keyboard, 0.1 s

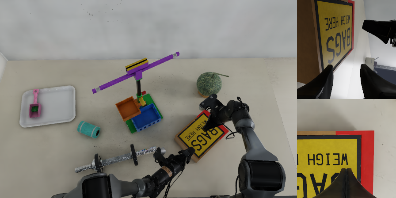R 273 936 346, -13 97 19, 77 -2 64, 0. L 167 935 204, 71 34 61, 25 -94 23, 35. Camera 1046, 0 90 43, 100 0 0

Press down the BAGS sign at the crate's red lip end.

R> d2 f3 s1 L> x1
